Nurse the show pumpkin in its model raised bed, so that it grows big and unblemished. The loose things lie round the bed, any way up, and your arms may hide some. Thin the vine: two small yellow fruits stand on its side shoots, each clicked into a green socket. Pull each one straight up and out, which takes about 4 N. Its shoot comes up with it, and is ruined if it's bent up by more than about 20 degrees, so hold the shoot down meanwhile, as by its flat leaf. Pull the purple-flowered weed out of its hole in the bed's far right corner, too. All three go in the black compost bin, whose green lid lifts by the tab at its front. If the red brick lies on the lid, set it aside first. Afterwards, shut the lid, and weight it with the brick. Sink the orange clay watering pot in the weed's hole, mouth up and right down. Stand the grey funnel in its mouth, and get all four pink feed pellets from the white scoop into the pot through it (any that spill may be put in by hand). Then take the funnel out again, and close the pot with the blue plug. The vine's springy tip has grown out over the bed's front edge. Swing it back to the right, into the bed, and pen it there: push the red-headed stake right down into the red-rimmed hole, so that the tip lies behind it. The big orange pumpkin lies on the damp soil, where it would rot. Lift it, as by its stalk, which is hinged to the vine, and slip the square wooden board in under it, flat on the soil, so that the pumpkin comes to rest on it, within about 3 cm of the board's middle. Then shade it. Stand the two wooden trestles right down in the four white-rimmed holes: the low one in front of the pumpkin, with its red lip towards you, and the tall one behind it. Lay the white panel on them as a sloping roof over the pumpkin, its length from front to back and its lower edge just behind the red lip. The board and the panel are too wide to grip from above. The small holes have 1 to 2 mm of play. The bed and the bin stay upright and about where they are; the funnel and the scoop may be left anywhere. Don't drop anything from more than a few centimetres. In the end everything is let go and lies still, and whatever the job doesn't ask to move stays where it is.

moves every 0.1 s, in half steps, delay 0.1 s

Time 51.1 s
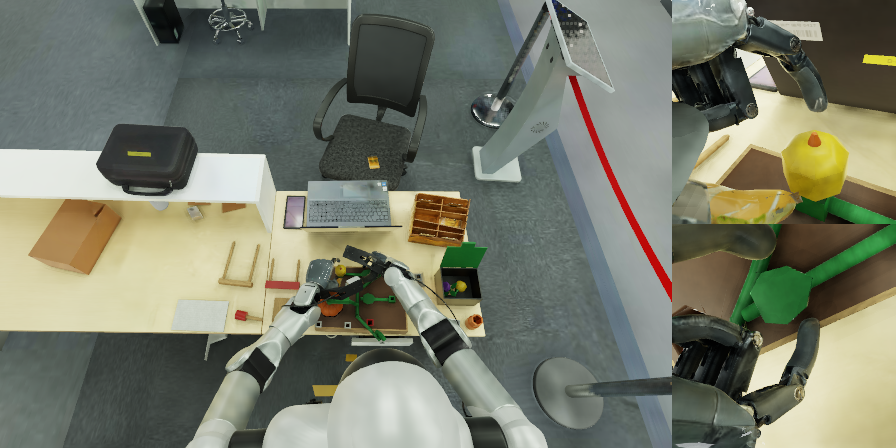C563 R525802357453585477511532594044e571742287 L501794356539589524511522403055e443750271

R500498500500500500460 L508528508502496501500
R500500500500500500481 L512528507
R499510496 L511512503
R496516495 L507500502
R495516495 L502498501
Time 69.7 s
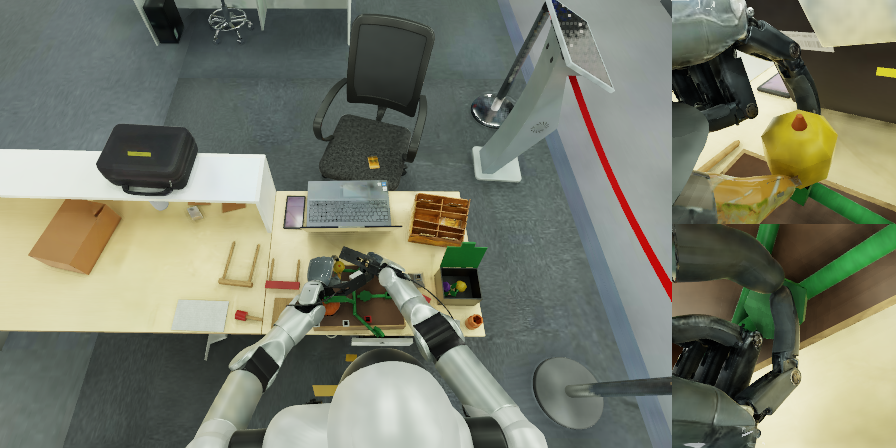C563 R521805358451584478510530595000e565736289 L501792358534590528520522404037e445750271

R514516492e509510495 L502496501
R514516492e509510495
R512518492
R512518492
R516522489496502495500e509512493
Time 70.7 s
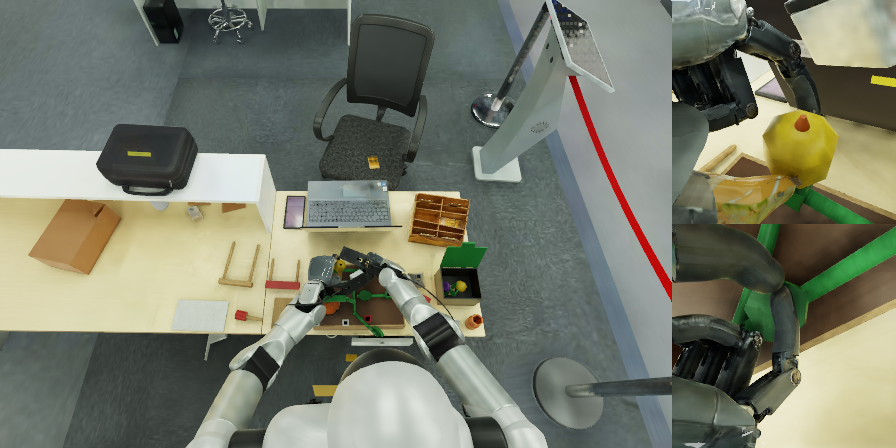C563 R521805358450584479510530595000e565736289 L502790359535589529520523405037e445750272

R514514492 L498506499
R514514492 L498506499
R512514492 L498506499
R513514494 L497506497
R513514494 L497506497
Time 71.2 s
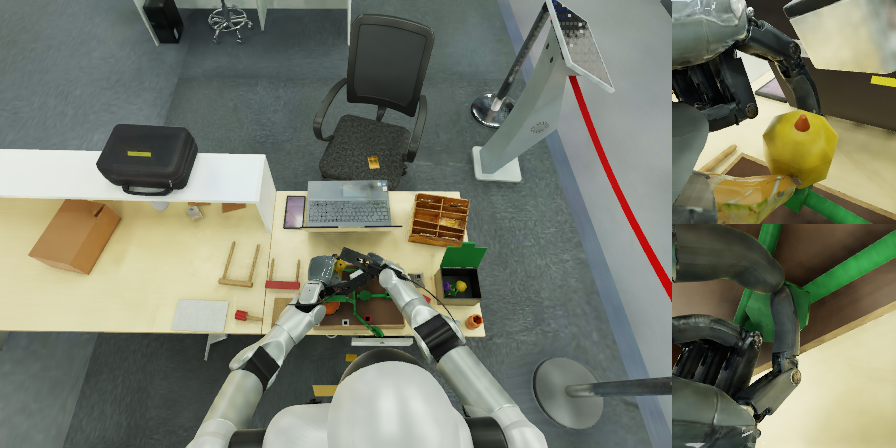C563 R522806357451584478510530595000e565737288 L502789359535589529520523405037e445750272

R508504500 L495514495
R505500503 L494520493
R505500503 L496514495
R505500503 L498510494
R505500503 L499506496
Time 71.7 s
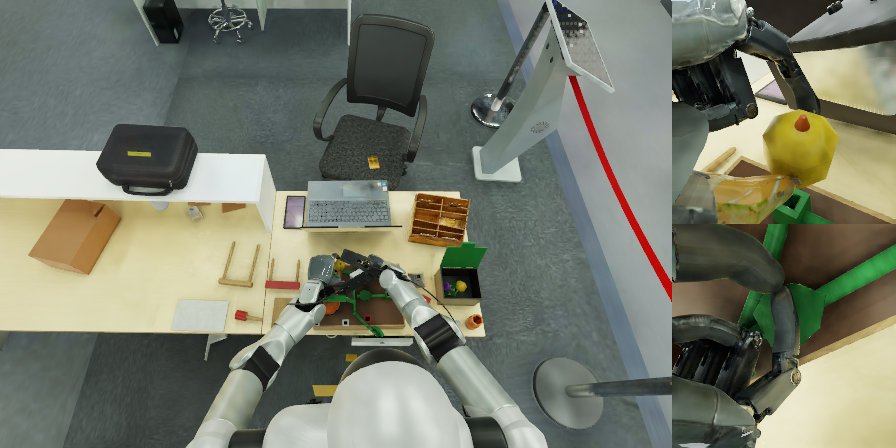C563 R523807356452585477510531594000e565737289 L502790359535589529520523405037e445749272

R505500503 L499504498
R505500503
R505500503
R505500503 L498512501
R505500503 L498524501
R505500503 L502524499
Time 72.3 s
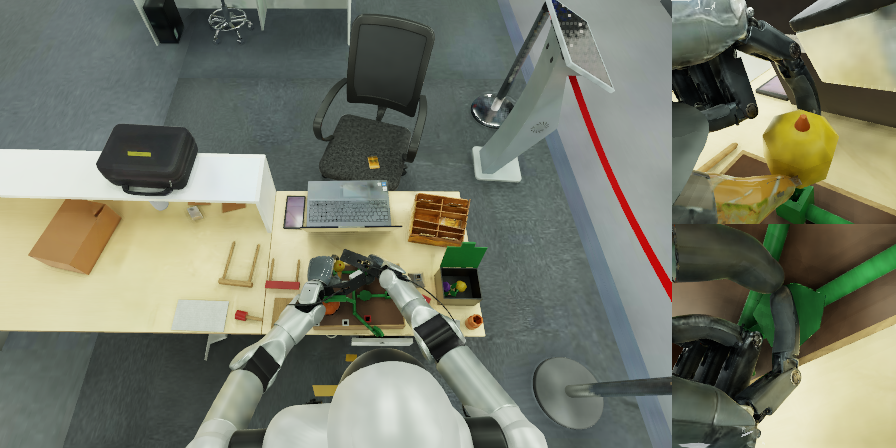C563 R523807356452585477510531594000e565737289 L501791359534589529520523405037e445750272

R505500503 L504518501
R505500503 L502512501
R505500503 L502506501
R505500503 L502508499
R505500503 L500512500
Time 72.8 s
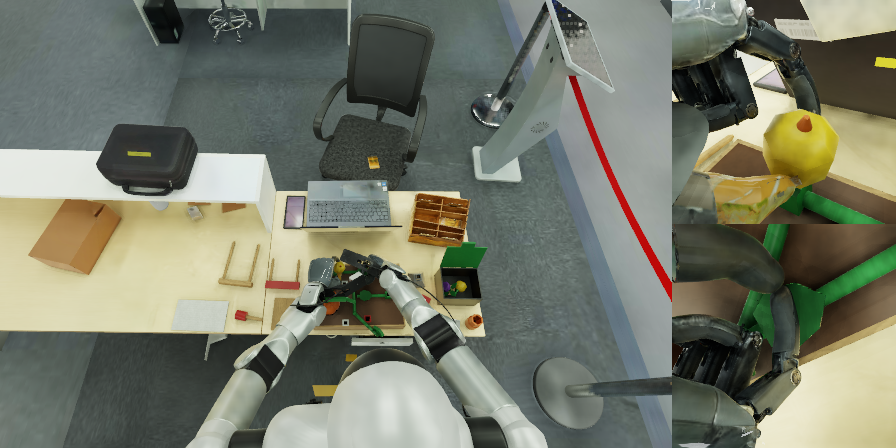C563 R523807356452585477510531594000e565737289 L501796359535589529520523405037e448749272

R505500503 L500516500
R505500503 L498518499
R505500503 L493520498
R505500503 L494512500
R504500501 L494508500
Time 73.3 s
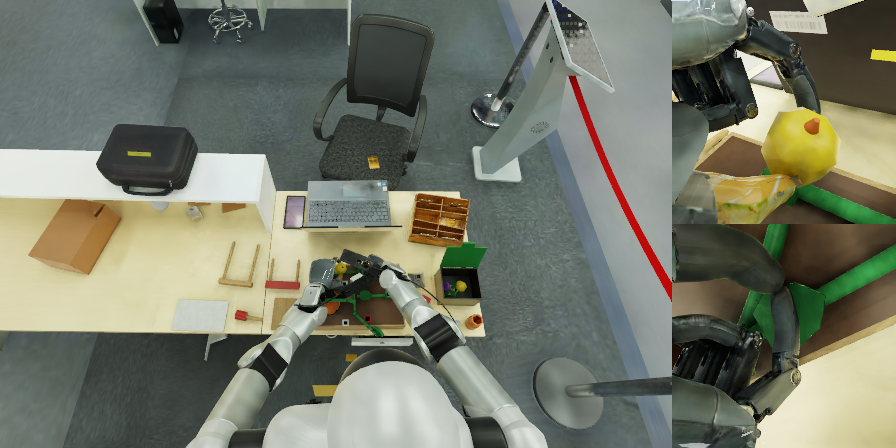C563 R523807356452585477510531594000e565737289 L502798359535589529519524405037e451748272

R504500501 L494508500
R502502501 L494508500
L494508500
L494508500
L494506500
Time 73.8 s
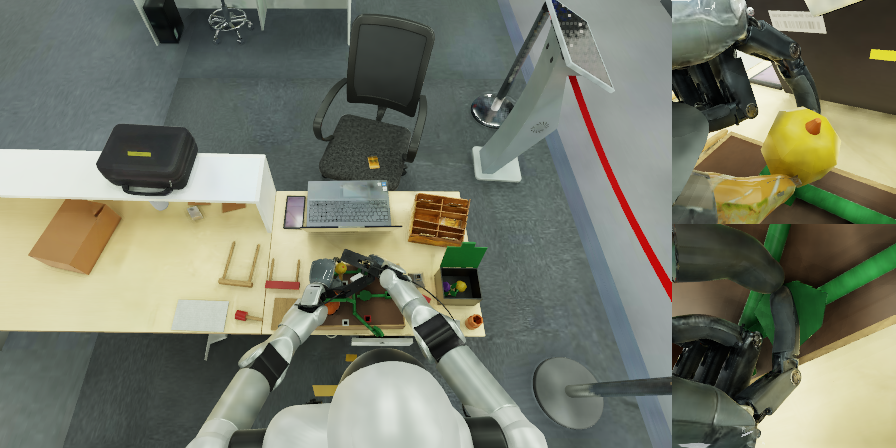C563 R523807356452585477510531594000e566737289 L502798359536589529519524405037e451748273

L494506500
L494508500
L493508498
L493506498
L492506500
L492506500
L494506500
L494506500498500501526
L494506500498500501526
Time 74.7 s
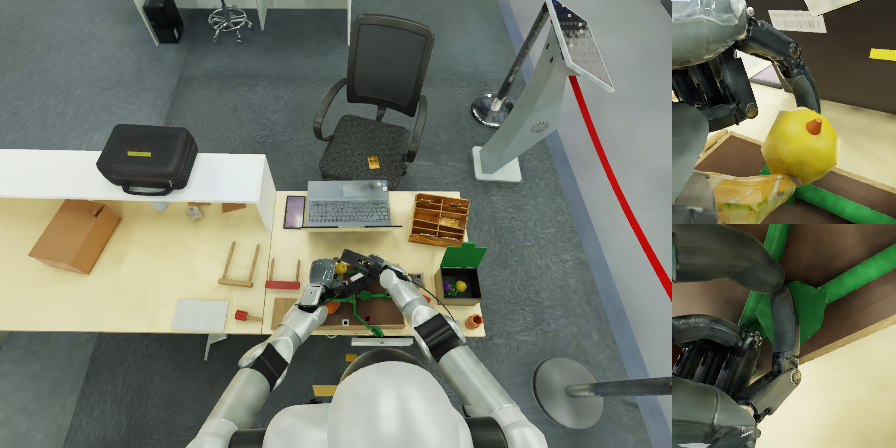C563 R523807356452585477510531594000e566737289 L503798359536589529519524405037e451748273

L494506500499498502519
L502496501502500499505
L504494501
L504496499
hold
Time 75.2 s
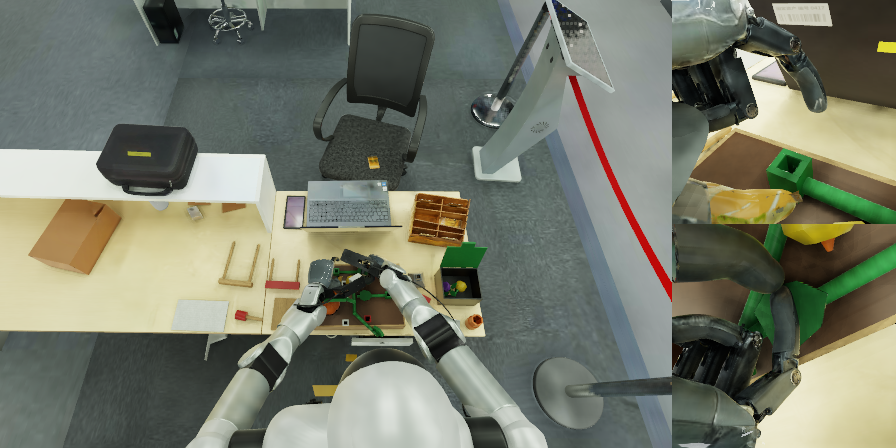C563 R523807356452585477510531594000e566737289 L501799359535589528520523405054e451748273

hold
hold
hold
hold
hold
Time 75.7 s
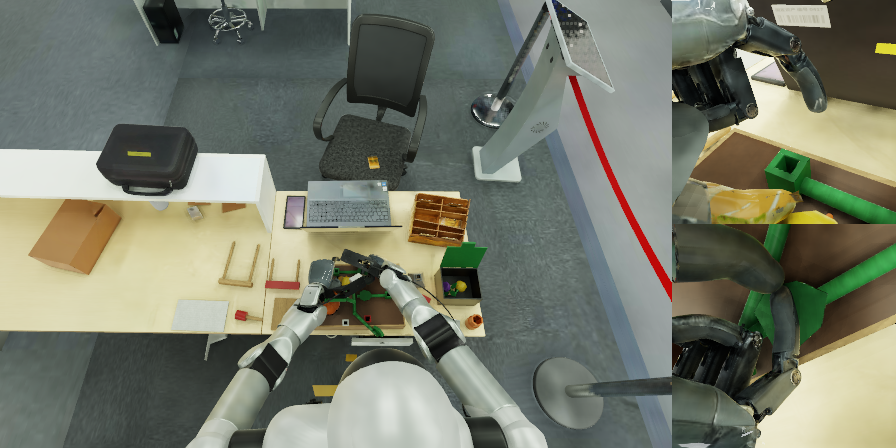C563 R523807356452585477510531594000e566737289 L501799359535589529520523405054e450748272

L500458500
L500418500
L486420502494502493500
L477442498486502487500
L447444490483502484500
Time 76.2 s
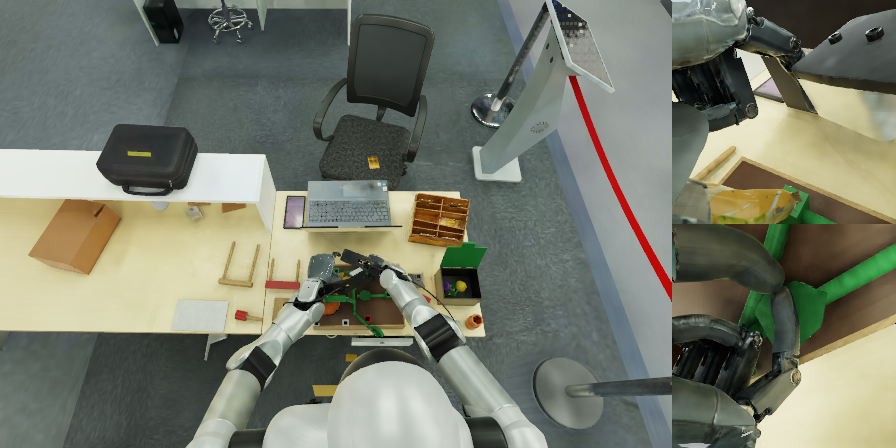C563 R523807356452585477510531594000e566737289 L501785358539589524519518404054e441750271

L427444477483504482500
L422466468487502489500e435518462
L437482461492500494500e454522453
L469502448495500495500
L484512444
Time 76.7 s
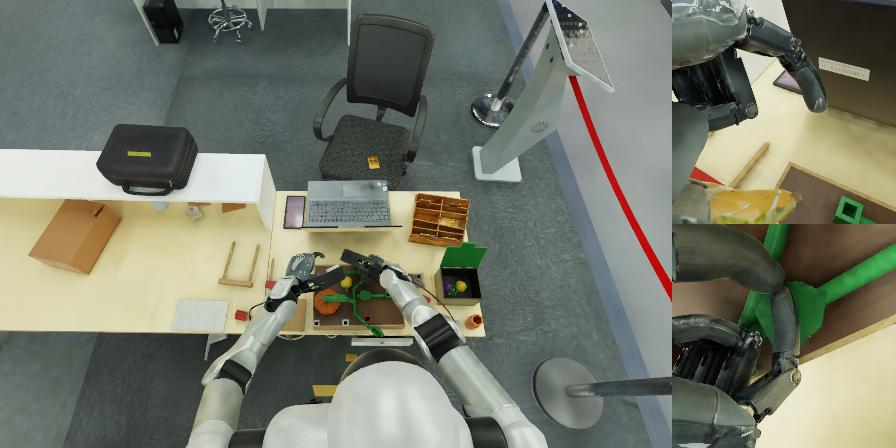C563 R523807356452585477510531594000e566737289 L488774351549586513518505402054e428753264

L511522441
L526528439501500504500e522532444
L535530438504500505500e533532441
L545528440505498503500
L547526445505498505500
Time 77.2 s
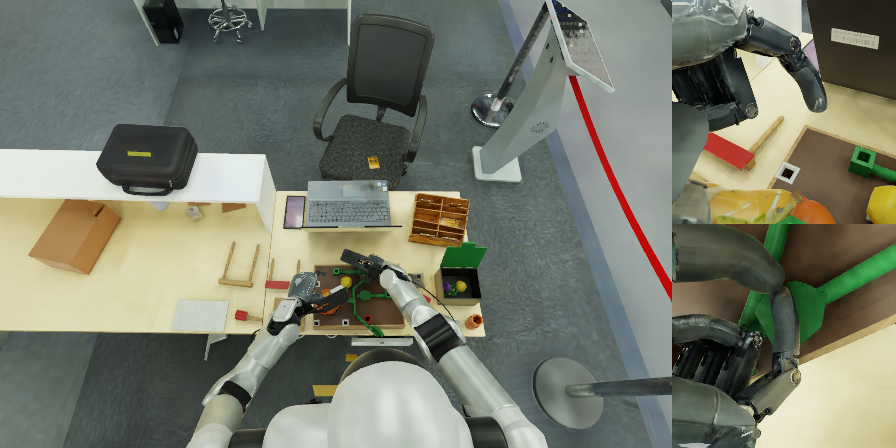C563 R523807356452585477510531594000e566737289 L491779337546587516519508402054e429759252

L545522452505500505500
L533516464505500505500e547518452
L526508468505498505500e550516449
L526506468503498503500
L520504474504500505500
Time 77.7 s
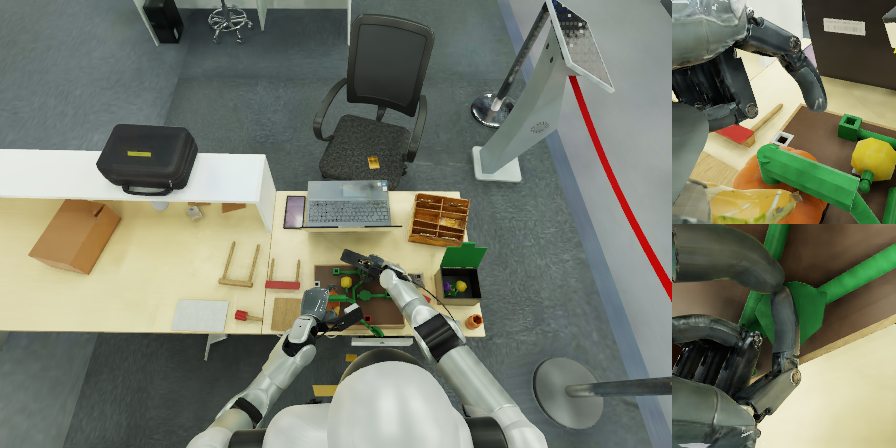C563 R523807356452585477510531594000e566737289 L499783327540589523519516403055e437763242

L514500482505498505500e530506467
L512500484e539506460
L514502482500500500500
L511502487502500501500
L507500490e525500477
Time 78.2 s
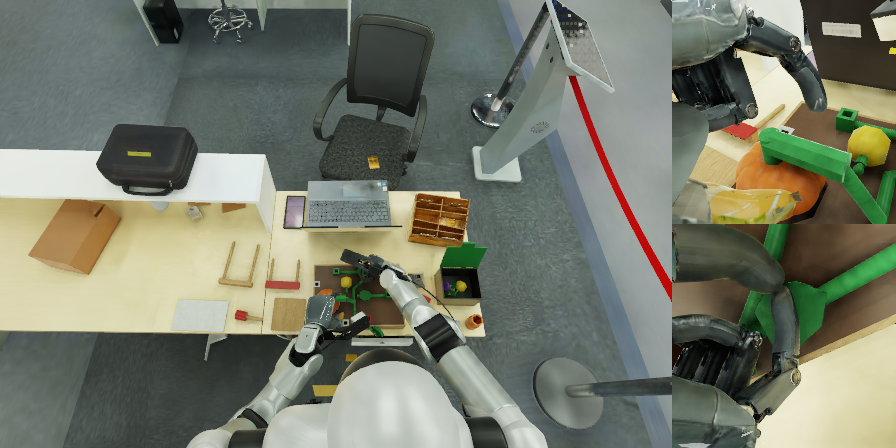C563 R523807356452585477510531594000e566737289 L502784323536589527519521404055e442764235

L507502490502498501500e529500471
L511502487502498501500
L508500492
L503500497
hold
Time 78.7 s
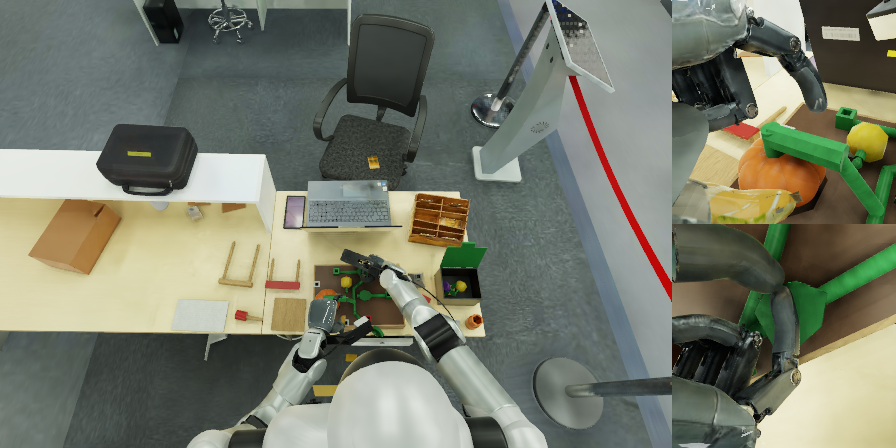C563 R523807356452585477510531594000e566737289 L503784321534589529519523405055e446764231

hold
R501458502502500501500
R501414502503498503500
R498406501509494510500e538552465
R501426502513494511500
R520458498513492511500
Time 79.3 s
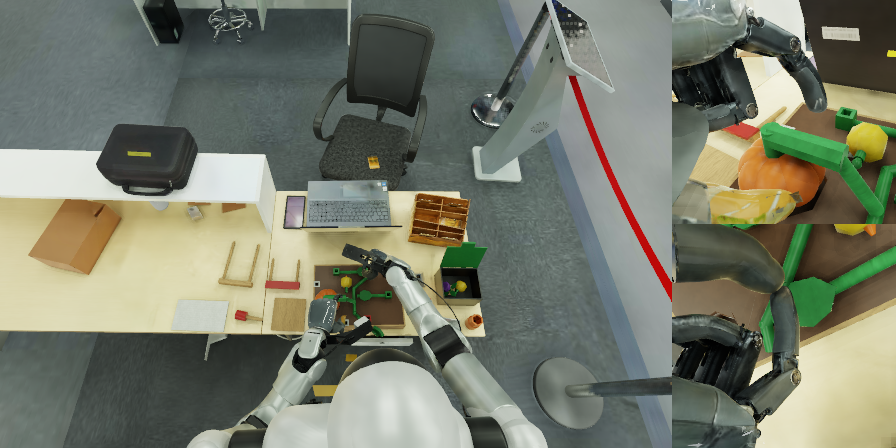C563 R524794356451585478508529595000e573746283 L503784321534589529519523405055e446764231

R531472500514492515500
R556498499513494509500
R558510498510494506500
R541510499505498505500
R522514498501502502500
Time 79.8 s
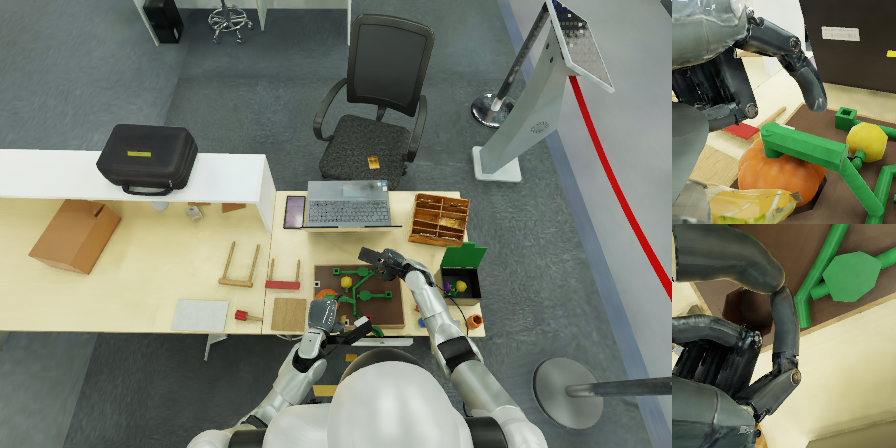C563 R534792356447583483500520598000e581752278 L503784321534589529519523405055e446764231

R513520496498502499500
R513522496497502497500
R510514497498502499500e490504494
R506510498e488504493
R499504498499502502500
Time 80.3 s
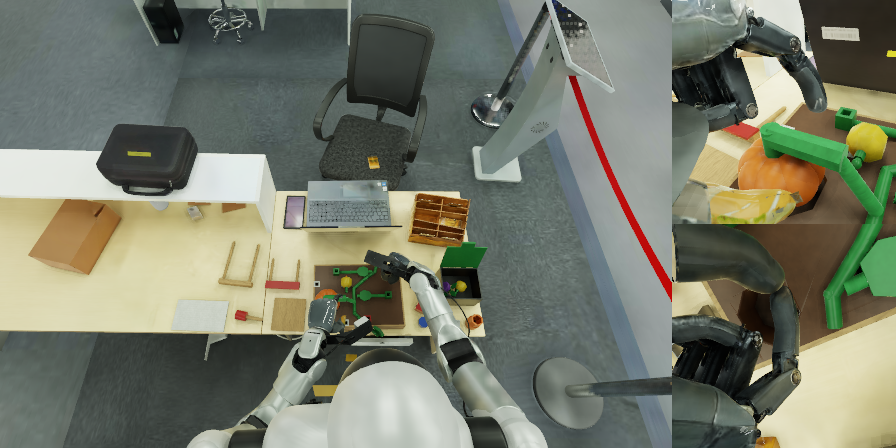C563 R540799355449584482503523597000e582753277 L503784321534589529519523405055e446764231

R501502498497504497500
R501500498495506495500
R501500498493506496500
R502500499492506494500
R500496500492506494500
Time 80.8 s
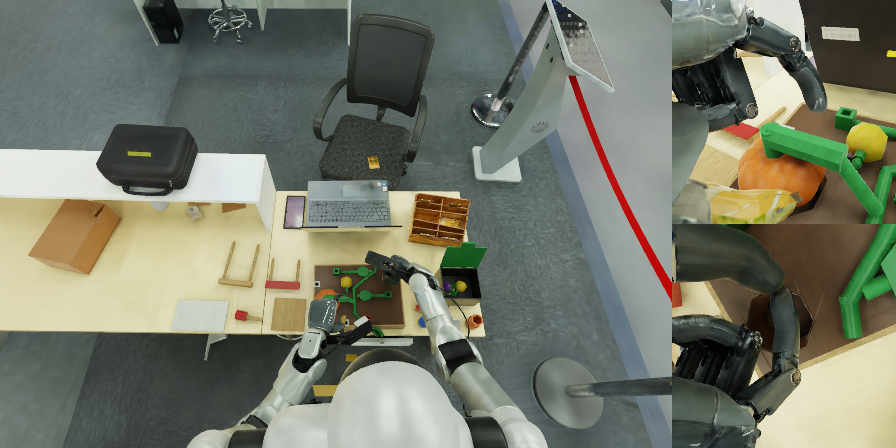C563 R542802353452585478509529595000e581754277 L503784321534589529519523405055e446764231

R497492503
R495490504
R495490504
R495490504
R495490504
R495490504
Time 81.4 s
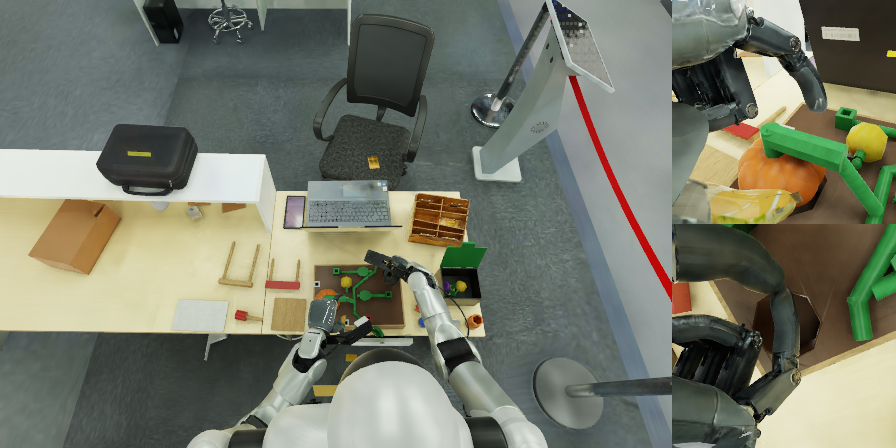C563 R543802353453585477512532594000e580753277 L503784321534589529519523405055e446764231

R495492504
R496496501
hold
hold
hold
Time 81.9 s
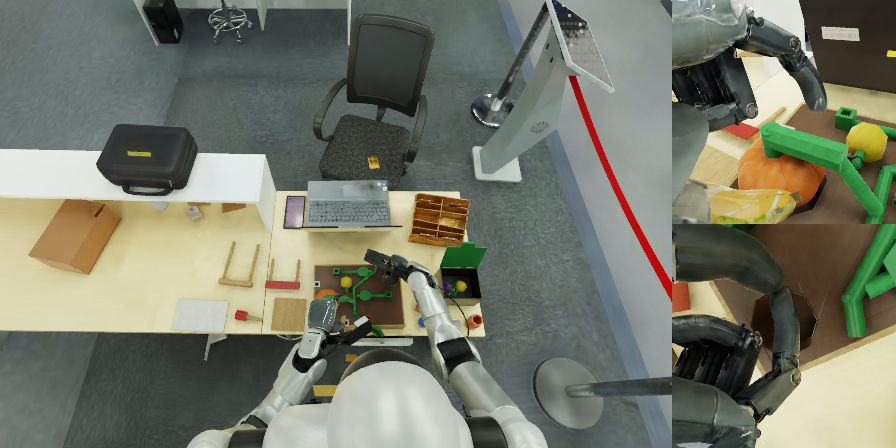C563 R542801353453585477511531594000e579753277 L503784321534589529519523405055e445764231

hold
R489492499509490495540 L482496497493512496500
R481486497520478490540 L465492493486526494500
R476480496522474488540 L436488493486526496500
R478476496519474486524 L426484489486524496500e437496505
R485480498514482492512 L445490495491516498500e459496503
R487478499512486492505e492502494 L446490494494510502500
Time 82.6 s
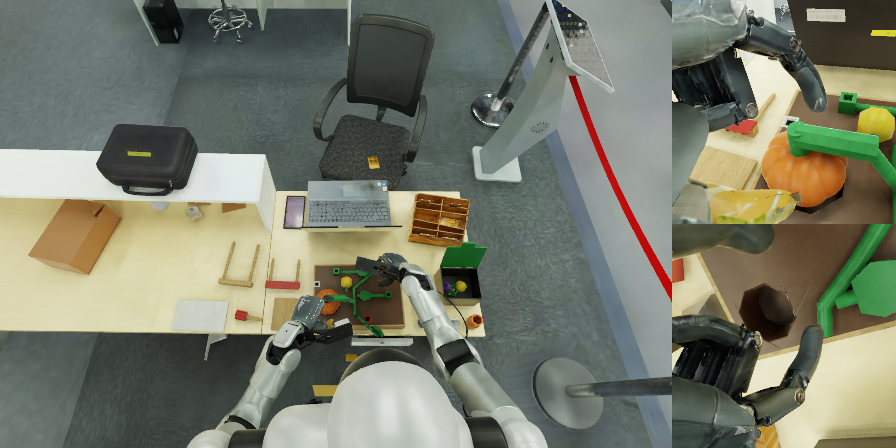C563 R537796353463591483495516599053e580754277 L493781318544589510500511401055e434764232

R484472500514484490500e489502497 L437486489494510502500
R472468497515482494500 L425486492496508501500
R474468497514480492500 L426494494501498504500
R475464499516478489500 L422498497505488509500
R480466502514482490500 L434502495505486509500
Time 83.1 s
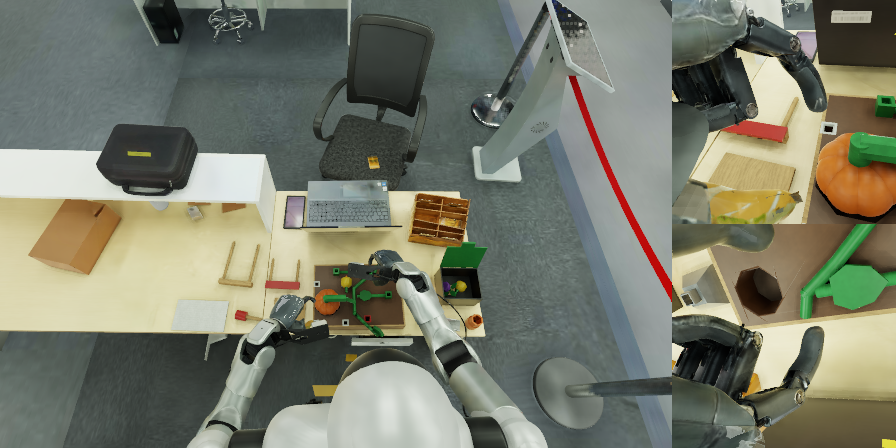C563 R531788353473596490480505598055e579753277 L478777316544590506496508400055e423762230

R475464499516480489500 L449506496507480510500
R468460497519474486500 L457510495511474511500
R466464497520470484500 L478508494508484506500
R468470497520470484500 L494506493
R468480497519470484500
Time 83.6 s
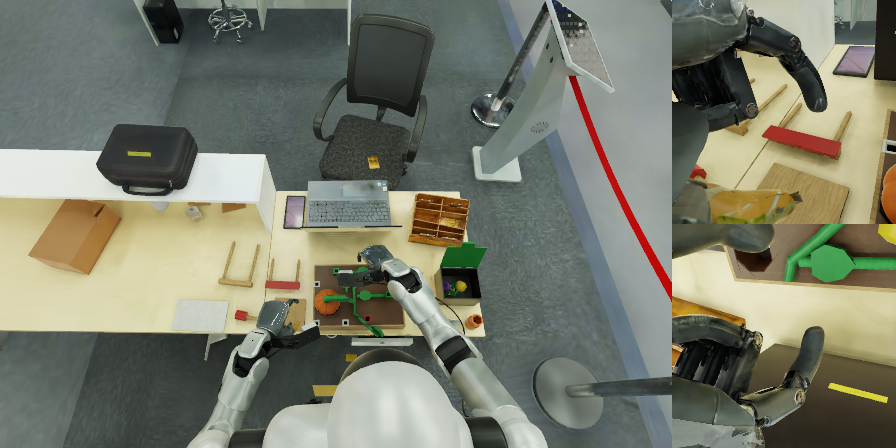C563 R523779352485599500458493591055e580750280 L467778315535592518510516402055e420761223

R467488495517470485500
R472500495516470483500
R474512495516470483500
R478526494516470483500
R479534493516470483500
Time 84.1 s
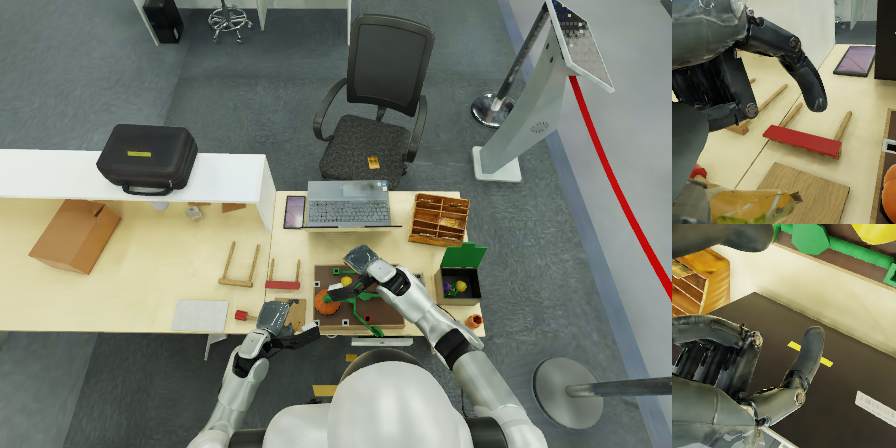C563 R514778350496599513433488573055e580746285 L467778315535592518510516402055e420761223

R484546494514470482500
R484552494514470482500
R491532496507484488500
R495528497506486490500
R496534499507482490500
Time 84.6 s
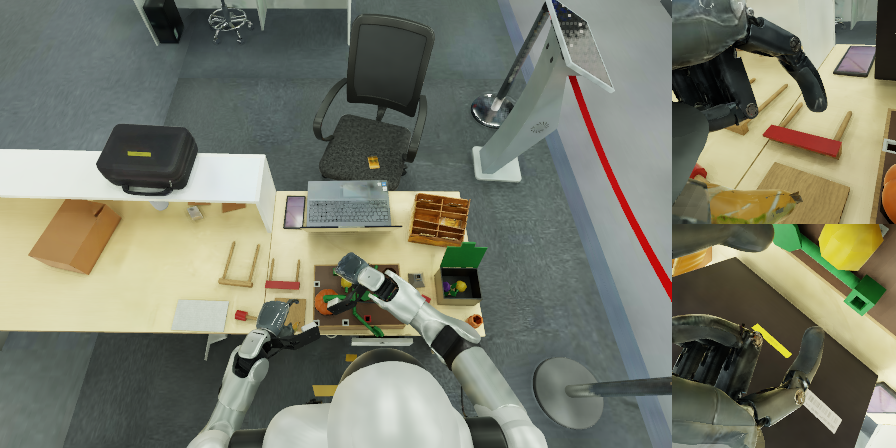C563 R510788349505597523417491555055e578744287 L467778315535592518510516402055e420761223

R497536497505482488500
R498522499504488493500
R499518502504490493500
R501520502504490493500
R501516502504490493500
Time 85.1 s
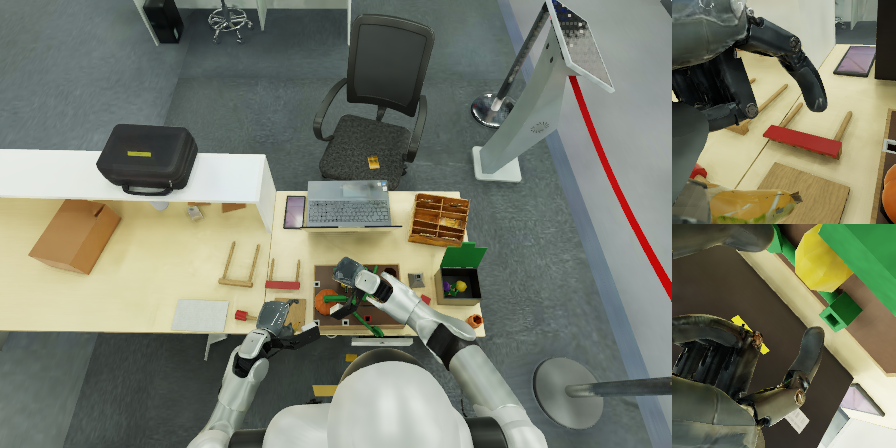C563 R509795349509596528410496544055e575742288 L467778315535592518510516402055e420761223

R501514502502492493500
R501510502503494495500
R500510500503494495500
R500512500503492495500
R501512502503492495500
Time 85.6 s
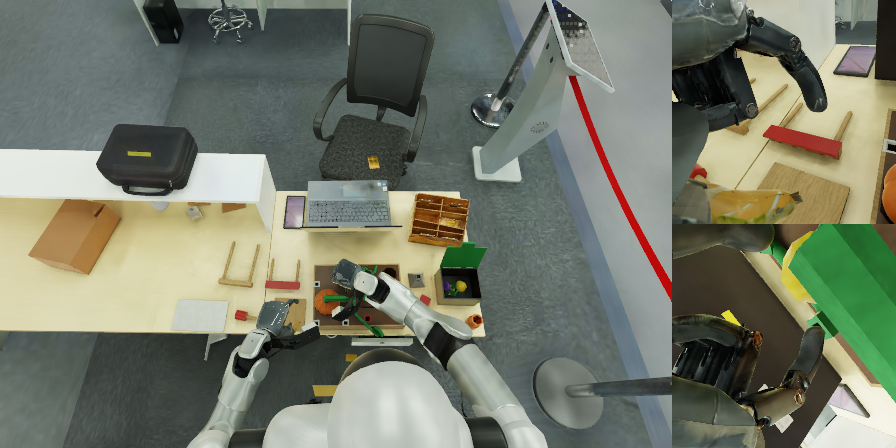C563 R508798349512594531407499538055e573741288 L467778315535592518510516402055e420761223

R502506501
hold
hold
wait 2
R501508504
R501516504
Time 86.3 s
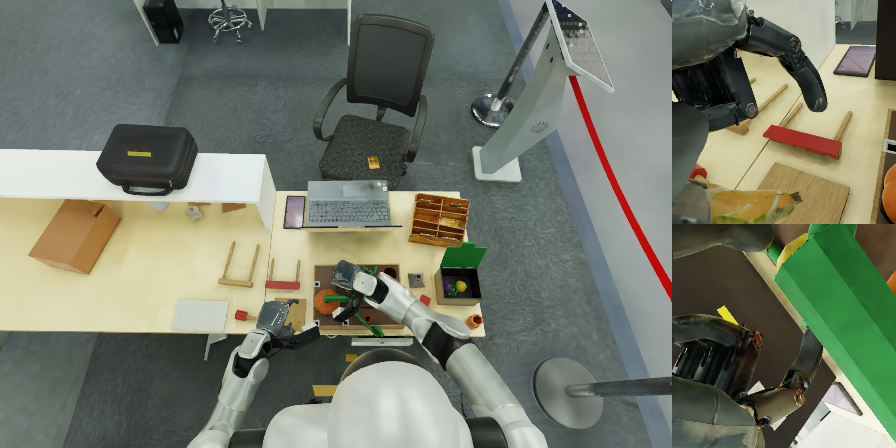C563 R508799349512594532406500535055e572741288 L467778315535592518510516402055e420761223

R499516502
R498514501
R498512501500498500500
R499512502
R499512502
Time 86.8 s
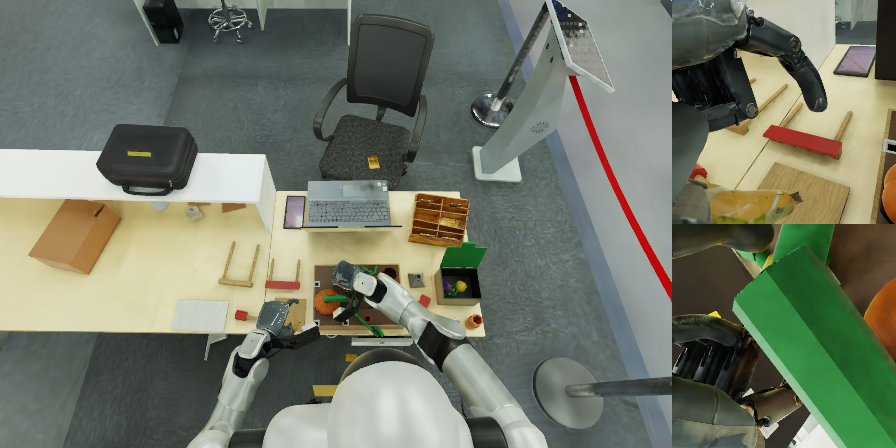C563 R509803350512594532406500535055e568740287 L467778315535592518510516402055e420761223

R498508501
R500502500
hold
hold
hold
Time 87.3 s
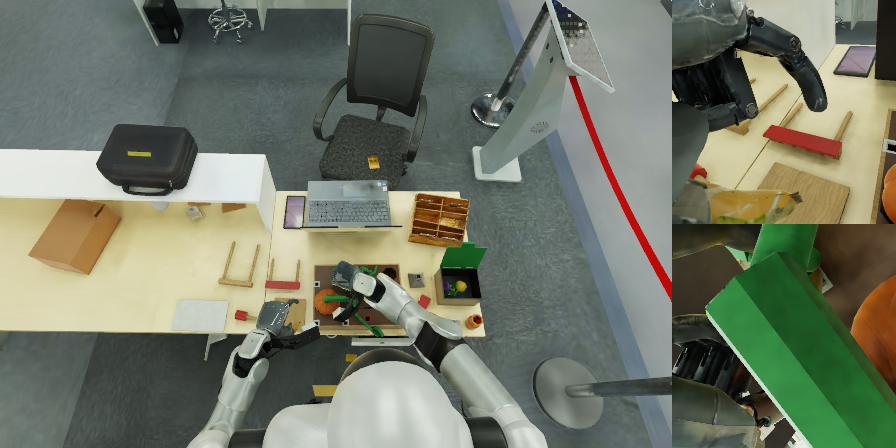C563 R508804350512594532406500535055e566739287 L467778315535592518510516402055e420761223

hold
R500500500500500500460
R500500500500500500460
R500500500500500500466
R500500500500500500466
R500500500500500500466
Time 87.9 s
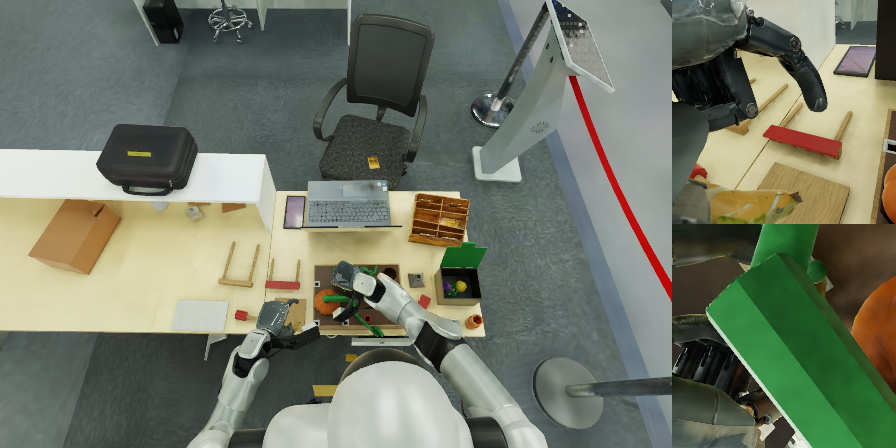C563 R508804350512594532406500535039e567740287 L467778315535592518510516402055e420761223

R500478500
R500456500
R501444502
R501444504
R499466504
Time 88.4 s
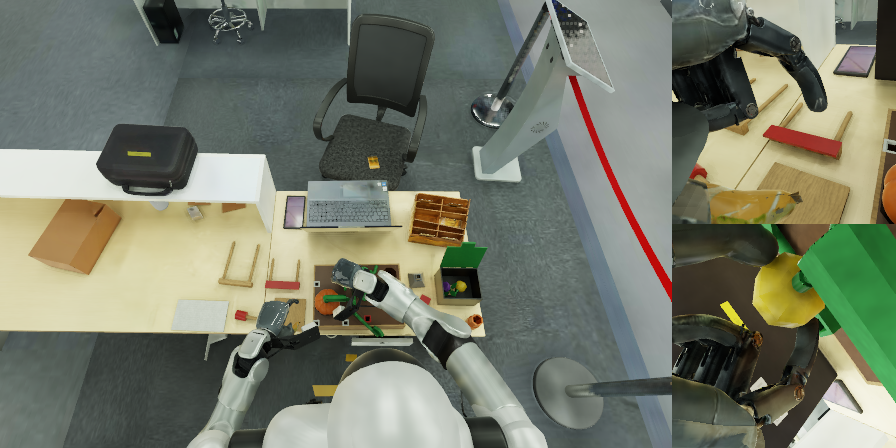C563 R508796350513594532406501534039e573740289 L467778315535592518510516402055e420761223

R499490502
hold
hold
R513478501499506502490
R527456501499512502490
R549460503499514504490
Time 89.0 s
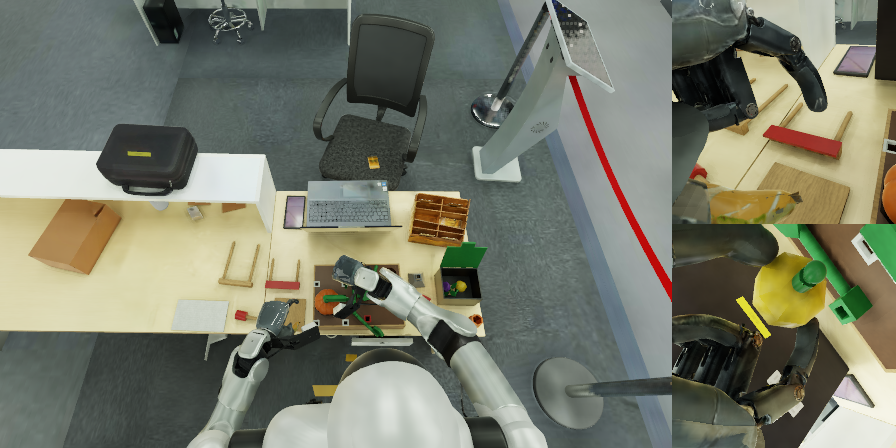C563 R510790350513594531407500537039e577740290 L467778315535592518510516402055e420761223

R563474501499512504490
R570484499499512502490
R568486500501510502490
R571490501501508502490
R573492500498508501490
